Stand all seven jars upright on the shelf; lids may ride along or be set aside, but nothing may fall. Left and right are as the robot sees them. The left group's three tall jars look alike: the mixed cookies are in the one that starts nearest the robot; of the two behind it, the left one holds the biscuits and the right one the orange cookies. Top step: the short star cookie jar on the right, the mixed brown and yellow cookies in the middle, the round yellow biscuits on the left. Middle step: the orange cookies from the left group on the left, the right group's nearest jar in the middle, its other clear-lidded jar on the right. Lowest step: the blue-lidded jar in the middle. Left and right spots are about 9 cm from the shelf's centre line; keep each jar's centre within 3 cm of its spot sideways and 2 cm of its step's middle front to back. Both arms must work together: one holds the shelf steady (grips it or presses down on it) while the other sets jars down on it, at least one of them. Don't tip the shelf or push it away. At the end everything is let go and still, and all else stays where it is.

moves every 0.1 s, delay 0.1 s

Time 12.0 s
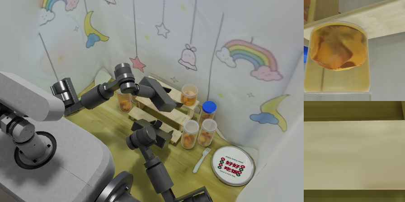C555 R513784409539571559583501445094e528752303 L525747427559572537448499585089e413730403

L497501500
hold
hold
L497497500e498502499
L489492500500501500500e496506495
L477486502499503500500e493511489
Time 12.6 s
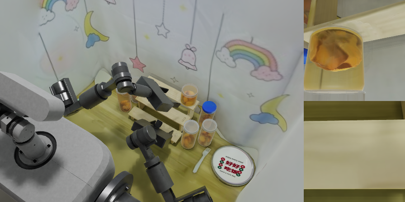C555 R513784409539571559583501445094e528752303 L522745427559572536448500586089e411733402

L463482506e490515484
L450483512499501502500e489516481
L437487516498500503500e488517478
L427493520497498503500e485518477
L419501519497497504500e484517477
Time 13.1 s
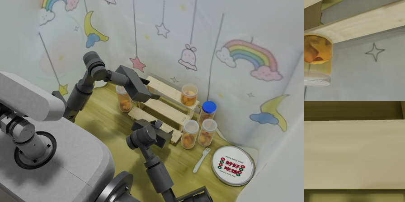C555 R513784409539571559583501445094e528752303 L488737435557576533450500587089e404741391

L416508515497496504500e483516478
L420512509497496504500e484514480
L431513504497496504500e487511483
L447513500497496504500e490507488
L469508499498498503500e494504493
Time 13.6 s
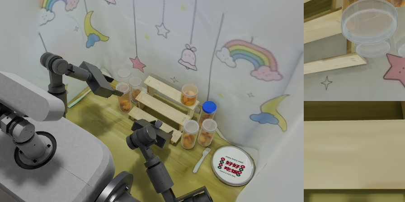C555 R513784409539571559583501445094e528752303 L452743438548581533445500583089e398747383

L489503499e498501498
L498501499
hold
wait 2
L504507503501500498500
L509513506502500496500
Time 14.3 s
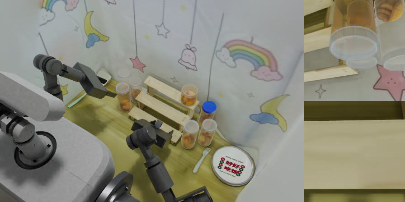C555 R513784409539571559583501445094e528752303 L451744438549581533445499583089e394749379

L515522509505500491500
L519528512509500487500e449525462
L518532510505500492500e459517479
L517532510
L514522510
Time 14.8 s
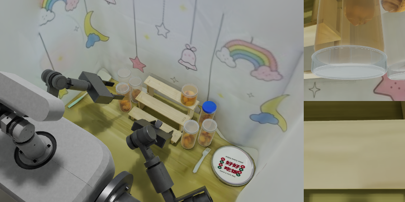C555 R513784409539571559583501445094e528752303 L460758445559570540444500583089e380756368

L511516507
L508512505
L506509504e494501507
L504505502e494501508
hold
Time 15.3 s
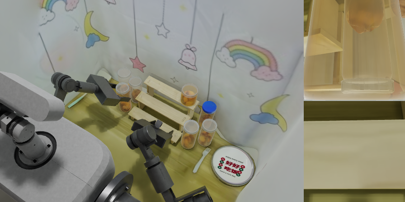C555 R513784409539571559583501445094e528752303 L464765447559570540444500583089e379757368

hold
hold
hold
L500499500500500500465
L500500500500500500465
L500500499500500500485
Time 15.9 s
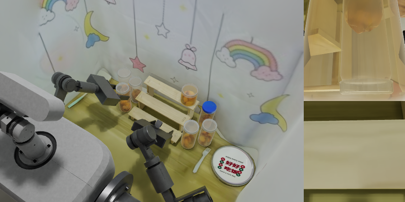C555 R513784409539571559583501445094e528752303 L464764447559570540444500583064e379757369

L500500499500500500490
L500490499500500500490
L500481499500500500490
L501465498
L500451496
